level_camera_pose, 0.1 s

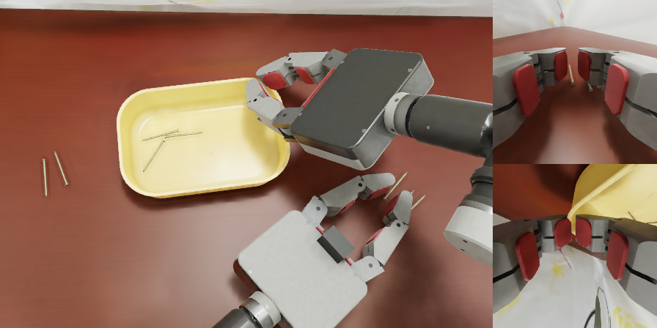R 41 712 323, -54 71 44, -63 0 -78, 9. L 242 733 167, 74 25 63, 65 0 -76, 21. Camera 769, 3 96 27, 100 -3 0
R510678331446571544437500422009 L561683292574525563565500424021

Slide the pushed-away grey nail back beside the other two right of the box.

L561683292573525564566500424021
